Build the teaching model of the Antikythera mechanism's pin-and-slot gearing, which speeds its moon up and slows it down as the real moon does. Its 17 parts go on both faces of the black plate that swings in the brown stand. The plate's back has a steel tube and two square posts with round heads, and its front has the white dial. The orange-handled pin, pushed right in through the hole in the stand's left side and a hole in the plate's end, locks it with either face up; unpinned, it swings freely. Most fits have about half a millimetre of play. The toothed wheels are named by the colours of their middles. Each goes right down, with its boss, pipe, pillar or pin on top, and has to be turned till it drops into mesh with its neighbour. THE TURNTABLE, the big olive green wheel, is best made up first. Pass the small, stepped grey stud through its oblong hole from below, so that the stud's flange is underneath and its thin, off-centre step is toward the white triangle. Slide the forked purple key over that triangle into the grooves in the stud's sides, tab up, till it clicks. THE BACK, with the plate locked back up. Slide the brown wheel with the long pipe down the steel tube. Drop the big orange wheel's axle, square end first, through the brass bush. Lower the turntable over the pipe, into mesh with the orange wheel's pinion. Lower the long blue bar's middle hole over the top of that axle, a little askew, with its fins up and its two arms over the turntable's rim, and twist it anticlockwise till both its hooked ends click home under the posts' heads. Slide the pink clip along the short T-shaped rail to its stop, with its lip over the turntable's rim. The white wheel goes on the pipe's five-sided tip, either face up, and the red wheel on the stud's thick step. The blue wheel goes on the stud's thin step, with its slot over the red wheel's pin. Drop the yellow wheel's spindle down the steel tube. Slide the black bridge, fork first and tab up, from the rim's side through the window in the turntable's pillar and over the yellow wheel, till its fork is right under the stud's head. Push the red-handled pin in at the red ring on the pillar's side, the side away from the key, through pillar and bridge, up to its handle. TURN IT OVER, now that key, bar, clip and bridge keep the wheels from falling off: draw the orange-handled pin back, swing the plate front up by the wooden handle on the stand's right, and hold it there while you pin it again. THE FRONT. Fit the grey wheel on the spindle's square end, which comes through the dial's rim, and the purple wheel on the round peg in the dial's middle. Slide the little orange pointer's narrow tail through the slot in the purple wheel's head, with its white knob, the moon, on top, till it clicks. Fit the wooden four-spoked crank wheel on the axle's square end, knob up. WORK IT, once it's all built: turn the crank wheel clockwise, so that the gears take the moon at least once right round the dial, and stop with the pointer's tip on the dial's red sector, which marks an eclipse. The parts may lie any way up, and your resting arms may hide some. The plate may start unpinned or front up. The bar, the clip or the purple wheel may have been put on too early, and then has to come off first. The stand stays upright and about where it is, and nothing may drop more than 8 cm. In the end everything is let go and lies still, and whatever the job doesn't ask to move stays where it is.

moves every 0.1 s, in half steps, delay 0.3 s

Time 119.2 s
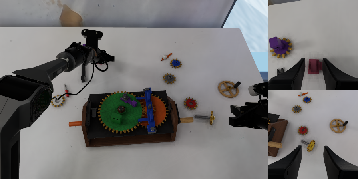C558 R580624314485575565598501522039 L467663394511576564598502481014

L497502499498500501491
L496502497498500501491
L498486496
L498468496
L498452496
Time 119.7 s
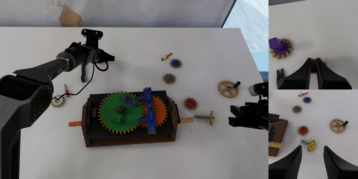C558 R580624314485575565598501522039 L467663394511576564598502481009

L500438500
L501446502
L503466501
L502482499
L502488499
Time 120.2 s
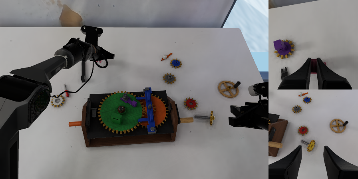C558 R580624314485575565598501522039 L467657394510577563598504480009

L500488500
L500488500
L500488500
L500490500
L500492500
hold
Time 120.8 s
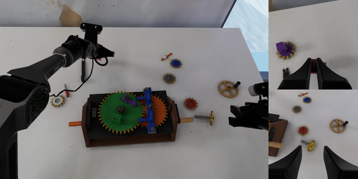C558 R580624314485575565598501522039 L467656394510577563598503480009

hold
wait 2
L520468473500498496491
L540432445503498492491
L556410422502496490491
L564404412502496490491
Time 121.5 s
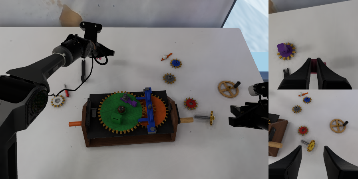C558 R580624314485575565598501522039 L468652392511577563598502481010

L558422399498496492491
L549440388497494493491
L539458382493492494491
L531470379491490495491
L520480375492488497491
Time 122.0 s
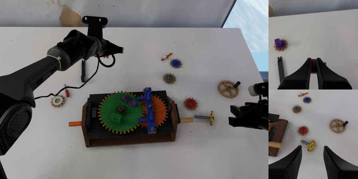C558 R580624314485575565598501522039 L480633375515574565598495483010

L513488370492488497491
L501500367493486499491
L492510367492484502491
L476522370494482505491
L466530372494482507491
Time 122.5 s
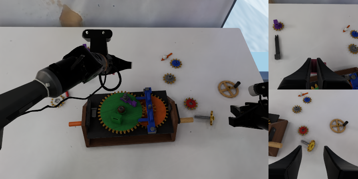C558 R580624314485575565598501522039 L485626348514577563599490490010

L453542383498480510491
L445550393501480511491
L444556414502482514491
L445560431504484518491
L461556459505490515491
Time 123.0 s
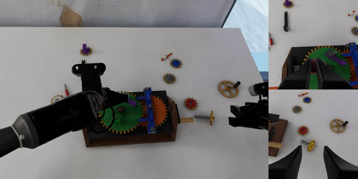C558 R580624314485575565598501522039 L479632321504579561600493502010

L473552480505494511491
L484538494503498507491
L492532497
L497524499
L497518499
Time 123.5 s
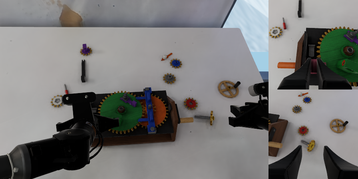C558 R580624314485575565598501522039 L472641312495578562600499510010

L497512499
L497512499
L497512499
L497512499
L498508501
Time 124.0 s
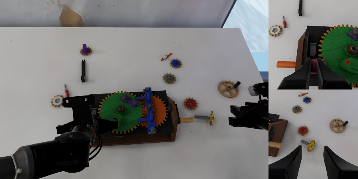C558 R580624314485575565598501522039 L472643311495578563600499509010

L500506500
hold
hold
hold
hold
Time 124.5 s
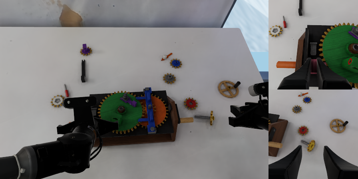C558 R580624314485575565598501522039 L472644311494578563600501508010

hold
L498504505
L495508509504500498491
L495508509
L494504512
L495500513
L496500511
L497500508
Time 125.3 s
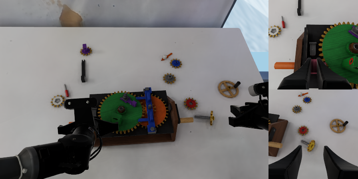C558 R580624314485575565598501522039 L472645312495577564600500507010

L498498505
L498498505
L497498504
L497498504
L497498504
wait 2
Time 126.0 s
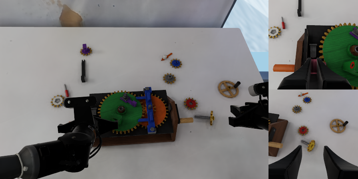C558 R580624314485575565598501522039 L471645313495577564600500508010

hold
hold
L499500503
L494500505503498501491
L494500507
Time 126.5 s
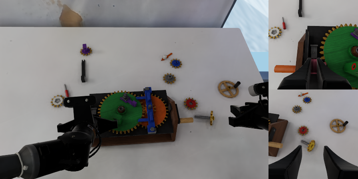C558 R580624314485575565598501522039 L471645314495577564600500508010

L495500509
L497500508
L500500509
L499500512
L497500517
L497500517
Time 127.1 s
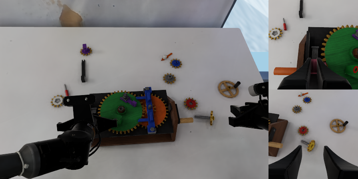C558 R580624314485575565598501522039 L471645314494576564600501508010

L498500514
L497500512
L499500512
L499500512
L498500510
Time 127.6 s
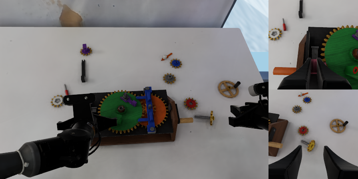C558 R580624314485575565598501522039 L471645315494577564600500508010

L498500510
L498500510
L498500510
L498500510
L498500510
L498500510
L498500510
L498500505
L500498500
L502498495503502501491
L502498490
L499498494
L496500497
L495500498
L495500498
L494500496
L494500496
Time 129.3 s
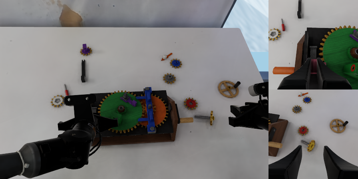C558 R580624314485575565598501522039 L471645315495576565600500507010

L495500498
L495500498
L495500498
L496500497
hold
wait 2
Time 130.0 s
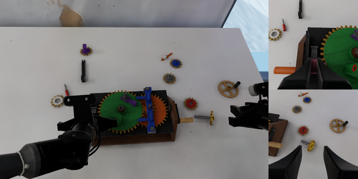C558 R580624314485575565598501522039 L471645315494576565600501508010

hold
L502498504499502498491
L505498506
L504500509
L505500511
L507500514
L508500516
L508498516
L507498514
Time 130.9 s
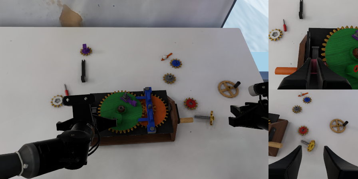C558 R580624314485575565598501522039 L470645315495576565600501507010

L507498514
L507498514
L507498514
L507498514
L507498514
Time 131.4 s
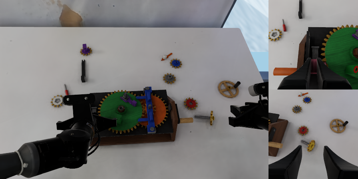C558 R580624314485575565598501522039 L470645315495576565600501507010

L507498514
L507498514
L507498514
L507498514
L507498514
L507498514
L506498508
L508498503
L507498501
L507498497
L506498493
L505498491
L505498496
L502498499
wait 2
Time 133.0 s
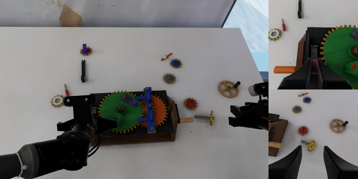C558 R580624314485575565598501522039 L471645314495576565600501507010

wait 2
L502500504
L503502507
L502502510
L503502512
L503502512
L505504511
L507504514
L508502516
L507500514
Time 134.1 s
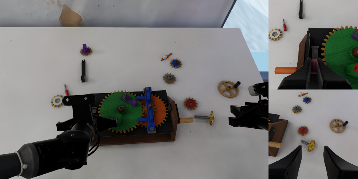C558 R580624314485575565598501522039 L470645315495576565600500508010

L507500514
L507500514
L507500514
L507500514
L507500514
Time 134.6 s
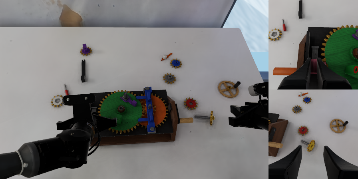C558 R580624314485575565598501522039 L470645315495576564600501507010

L507500514
L507500514
L507500514
L507500514
L507500514
L507500514
L507500514
L508500507
L508500503
L508500503
L507500497
L507500492
L506500493
L503500496
L501500502
hold
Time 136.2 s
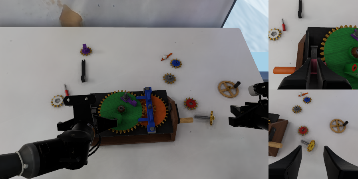C558 R580624314485575565598501522039 L471645314495576565600500507010

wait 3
L500500504
L502498508
L501500511
L502500510
L504502514
L505502515
L504500514
L504500509
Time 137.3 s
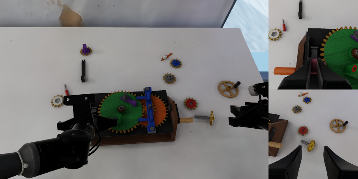C558 R580624314485575565598501522039 L471645315495576565600500508010

L505500506
L505500506
L504500505
L505500502
L505500502
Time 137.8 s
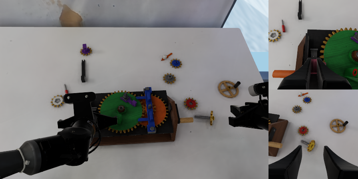C558 R580624314485575565598501522039 L471645317495576565600500508010

L504500500
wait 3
L500500509503500501491
L499502516505498502491
L499500521
L501500520
L500500518
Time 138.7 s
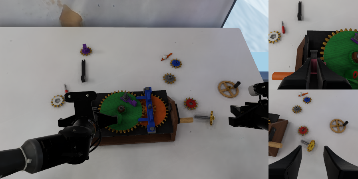C558 R580624314485575565598501522039 L471645318494575566600502507010

L499500516
L499500516
L499500516
L501500511
L502500508
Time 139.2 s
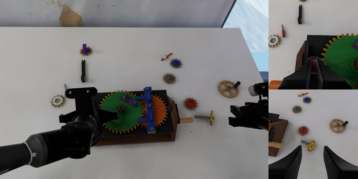C558 R580624314485575565598501522039 L471645322494574566600501508010

L499500507
L499500507
L499500507
L499500507
L499500507
L499500507
L499500507
L499500507
L499500507
L499500507
L499500507
L499498507501498497514
L499500507501498497506
L499500507
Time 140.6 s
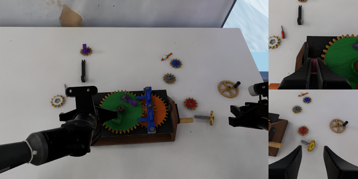C558 R580624314485575565598501522039 L471645322494575566600502507010

L496502500
L496502497
L496502497
L496502497
L498486490499500503500
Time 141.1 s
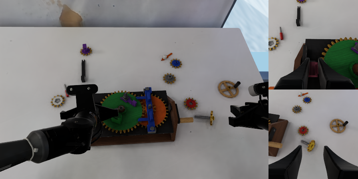C558 R580624314485575565598501522039 L471645323495574567600500507016

L499472483
L499460479497500504500
L502452477
L502466481
L500482487
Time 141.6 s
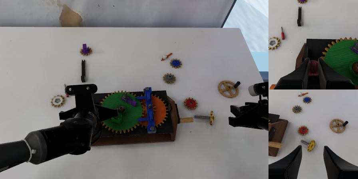C558 R580624314485575565598501522039 L471642322494574567600501507016

L498492492
L500496496
L500496496
L500494496
L500496496
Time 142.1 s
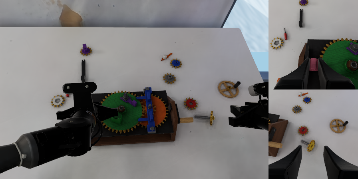C558 R580624314485575565598501522039 L471638321493575566600502508016

L501496497
hold
hold
hold
hold
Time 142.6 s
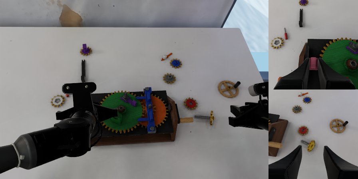C558 R580624314485575565598501522039 L471638320494575566600502508016

L476496538506508499540
L452492576511514499540
L428500596514522502540
L422510597514528507528
L413530579507532510515
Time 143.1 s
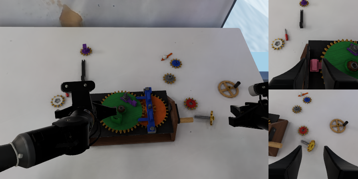C558 R580624314485575565598501522039 L468637325495574567600501507048

L411546564502534513505
L408566539493534512500
L410578521489532510500
L412586502486532504500
L415590489486530498500
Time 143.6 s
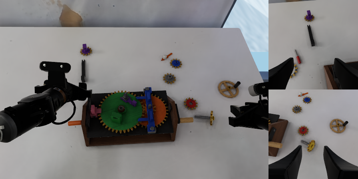C558 R580624314485575565598501522039 L448641342503570572599506490076

L437582479487526495500
L457570474489518490500
L477552475491514491500
L488540479492512493500
L498526486495508494500
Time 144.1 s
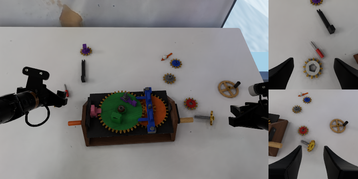C558 R580624314485575565598501522039 L430657341513576564597505475076

L503518488496506495500
L506512490497504495500
L506510490497502495500
L506512490496502495500
L506512490
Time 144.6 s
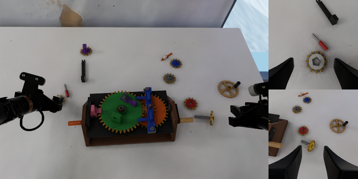C558 R580624314485575565598501522039 L428660340517577562595503470076

L505510491
L504506494
L503502496
hold
hold
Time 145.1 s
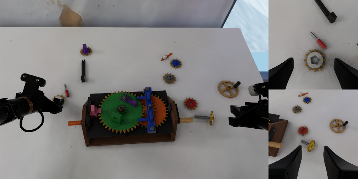C558 R580624314485575565598501522039 L429661339519577560595501469076

hold
L503518507
L505536515
L504542518
L505538520
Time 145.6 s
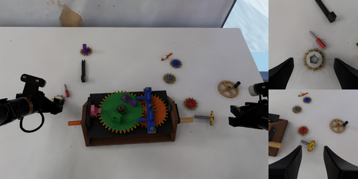C558 R580624314485575565598501522039 L429663339519578560595500470076

L506522517
L505512515
L504502514505502502500
L503496512
L502496510
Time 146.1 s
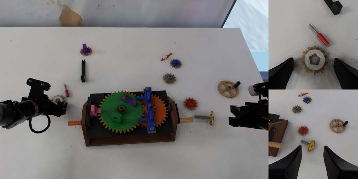C558 R580624314485575565598501522039 L429671340519578559595500470076

L502496508
L502496508503500501469
L502496508503500501469
L503498505503500501482
L501498506502500499491
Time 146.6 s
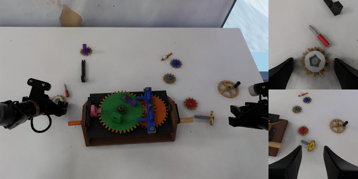C558 R580624314485575565598501522039 L429671341519578560595500470064

L500498504502500499491
L501498502500500500491
L501480502
L501462502
L500448500
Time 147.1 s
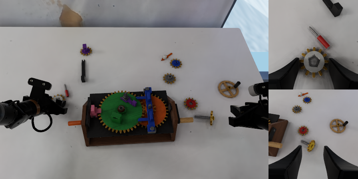C558 R580624314485575565598501522039 L430671341519578560595501470055

L499444498
L496462497
L495480498
L495492498
L493496499
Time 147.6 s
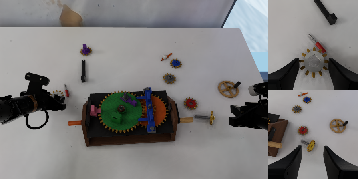C558 R580624314485575565598501522039 L431662342520577560595499469055

L493496499
L493494499
L496496500
hold
hold
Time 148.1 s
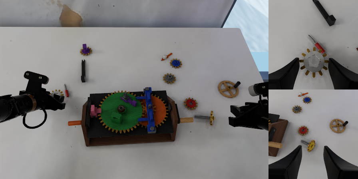C558 R580624314485575565598501522039 L430662342519577560595500469055

hold
hold
L523468516510502502490
L547436533519502507490
L566420537523502507490
L576420535522500505490
